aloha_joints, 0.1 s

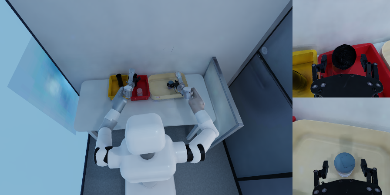R joints 42 39 -40 -74 50 34 3, 660 -235 106, 79 30 -54, 35 -94 -1, 70. L joints -47 10 40 -67 -43 33 22, 708 101 142, 89 -15 -43, -17 -99 0, 69. Camera -145 1 1220, 51 0 -86, -2 -100 -2
[-0.824, 0.178, 0.701, -1.175, -0.749, 0.569, 0.379, 0.99, 0.736, 0.678, -0.691, -1.292, 0.873, 0.591, 0.046, 1.00]

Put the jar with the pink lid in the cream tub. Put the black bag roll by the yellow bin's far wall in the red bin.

[-0.819, 0.195, 0.677, -1.251, -0.772, 0.631, 0.413, 1.00, 0.701, 0.680, -0.666, -1.411, 0.911, 0.655, -0.050, 1.00]
